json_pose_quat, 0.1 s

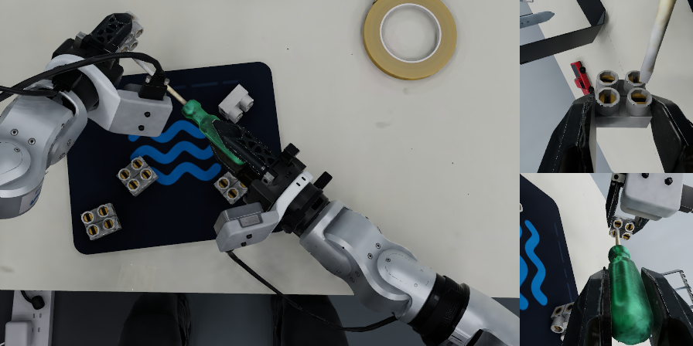R 270 20 105, 67 74 -6, 34 -24 91, 23. L 379 126 103, 74 -29 -61, -49 40 -77, 36. Camera 143 4 728, 14 -4 -99, -1 -100 4
{"right": {"position": [0.270, 0.020, 0.105], "rotation": [0.105, 0.399, 0.607, 0.679], "gripper": 0.023}, "left": {"position": [0.379, 0.126, 0.103], "rotation": [0.282, -0.431, 0.788, -0.336], "gripper": 0.036}}

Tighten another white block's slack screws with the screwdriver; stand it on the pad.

{"right": {"position": [0.268, 0.021, 0.105], "rotation": [0.221, 0.288, 0.666, 0.652], "gripper": 0.000}, "left": {"rotation": [0.283, -0.430, 0.788, -0.337], "gripper": 0.000}}
